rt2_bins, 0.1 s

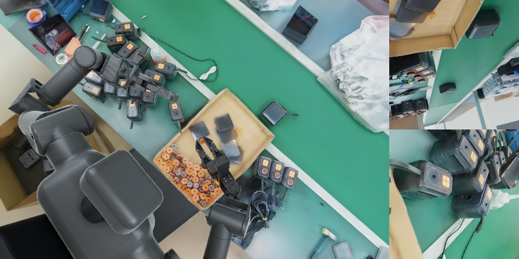R 317 14 151, 8 88 -47, 98 -15 -10, 25. L 322 202 233, 51 -81 -28, -10 -38 92, 46. Camera 229 -59 1209, 8 12 -99, 81 -58 0

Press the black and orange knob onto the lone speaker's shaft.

0 130 133 136 143 128 128 226 131 122 128 116 133 128 148
